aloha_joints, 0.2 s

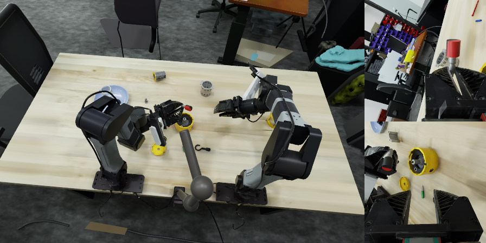R joints -8 87 63 -60 -51 -12, 292 -138 154, 16 76 -63, 21 -65 -73, 40. L joints -20 101 12 87 35 62, 309 23 135, 59 -81 -2, -40 -26 -88, 11. Camera -170 -8 846, 50 3 -87, 9 -100 2
[-0.348, 1.759, 0.218, 1.517, 0.605, 1.087, 0.12, -0.132, 1.523, 1.108, -1.054, -0.883, -0.216, 0.43]

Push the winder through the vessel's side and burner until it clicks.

[-0.326, 1.787, 0.238, 1.539, 0.699, 1.117, 0.06, -0.036, 1.619, 1.217, -1.132, -0.948, -0.120, 0.42]
